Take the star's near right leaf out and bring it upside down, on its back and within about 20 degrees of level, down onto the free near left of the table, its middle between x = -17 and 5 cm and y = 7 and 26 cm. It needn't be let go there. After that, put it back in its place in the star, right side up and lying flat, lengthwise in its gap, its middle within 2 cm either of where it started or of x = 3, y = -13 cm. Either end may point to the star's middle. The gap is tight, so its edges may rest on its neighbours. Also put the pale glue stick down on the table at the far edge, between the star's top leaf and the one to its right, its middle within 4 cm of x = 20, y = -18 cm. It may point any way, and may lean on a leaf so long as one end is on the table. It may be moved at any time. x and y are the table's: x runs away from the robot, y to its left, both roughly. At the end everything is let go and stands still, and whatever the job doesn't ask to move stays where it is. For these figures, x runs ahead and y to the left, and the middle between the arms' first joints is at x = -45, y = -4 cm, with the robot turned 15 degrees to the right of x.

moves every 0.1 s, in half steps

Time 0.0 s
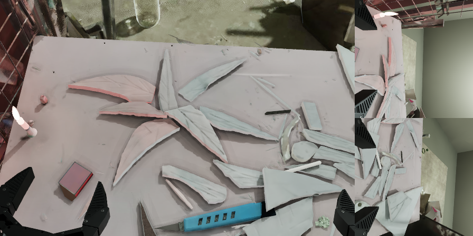C564 R576662301495560580600500507108e602641176 L459667309520530593598499479108e431637164

R480506507494496498495
R463510516486492495495
R444506530484486495494
R436502540484484495489e473544650
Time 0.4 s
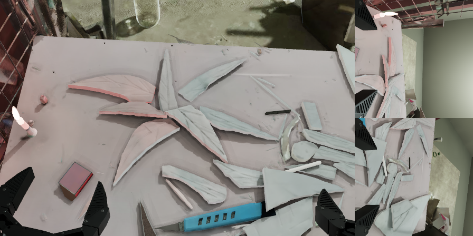C564 R570666301493568573599497512104e598648189 L459667309520530593598499479108e431637164

R448500535488488497491e497518616
R450506533486488495488
R440514530480486493488
R440510532484486495491e544470599
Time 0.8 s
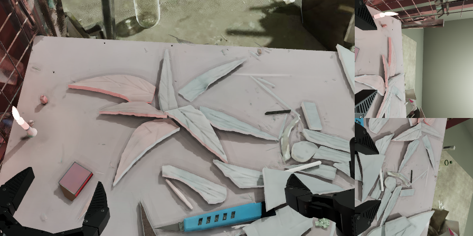C564 R557668308489578562598496522089e598649216 L459667309520530593598499479108e431637164

R448514527484486493488e556454595
R443518526479484489488
R449514525481486491491
R448510527484486493488e506454592
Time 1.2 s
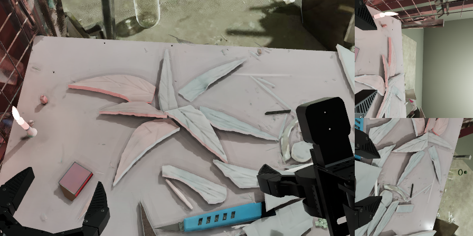C564 R546671312487586549595496532076e603642234 L459667309520530593598499479108e431637164

R442514530480486493489e500446600
R454510527483488491492
R452510527483488491488
R439514526480486493489e463446588
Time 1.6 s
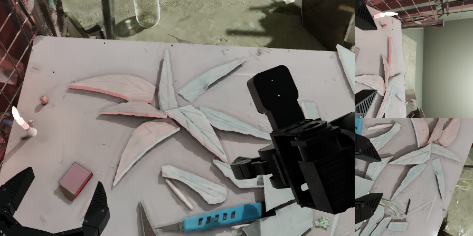C564 R535675317487593535591497541063e599633251 L459667309520530593598499479108e431637164

R450510527484488493492e471442578
R460506527487490491488
R459508523486490493490
R461508518488490495492
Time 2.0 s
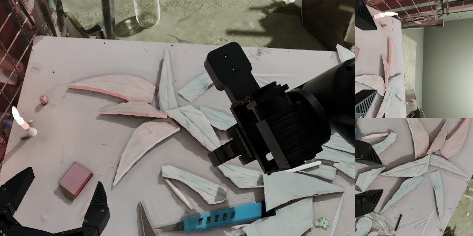C564 R526677321490597524587498548050e592623264 L459667309520530593598499479108e431637164

R469506516490494497500e477448544
R479504509494496496500e494450534
R493500514498496494494
R491504511496496496495
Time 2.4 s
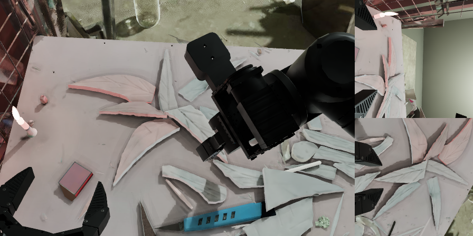C564 R521678323491598518586499552046e588616270 L459667309520530593598499479108e431637164

R486502507496496498500
R488502507496498498500e493460522
R488504507496498498500e493454522
R499500512498496494500
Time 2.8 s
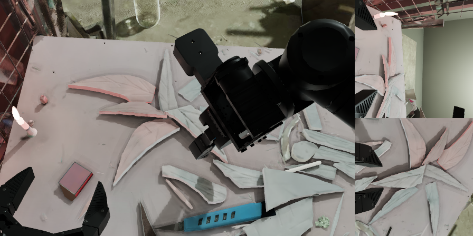C564 R518679324491599514584500554044e585610273 L459667309520530593598499479108e431637164

R495502508
R494500504
Re498488504
Re500488504
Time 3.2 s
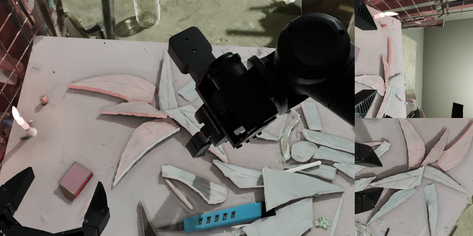C564 R517679324491599514584500554044e583608275 L459667309520530593598499479108e431637164

R504500502
hold
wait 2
R504522508
R509542515
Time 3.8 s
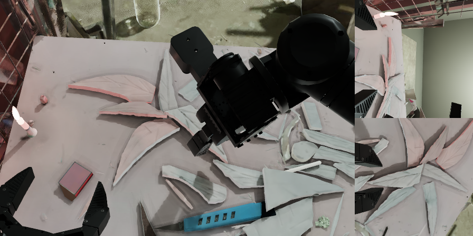C564 R518681326492599514584499554044e583608275 L459667309520530593598499479108e430637165

R509550511 Le458490509
R507546510 Le449486511
R502536506e492494504 L504504498
R500528502e494490506 L502504498
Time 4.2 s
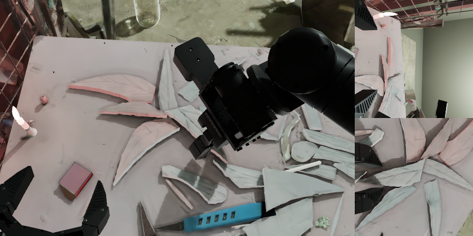C564 R518689327491599513584501554044e582610274 L459666309520530593598499479108e424635166

R504520506 Le476492505
R504520506 Le470490508
R500512504500500500494 L504504498
R498506498498500500494 L502504498
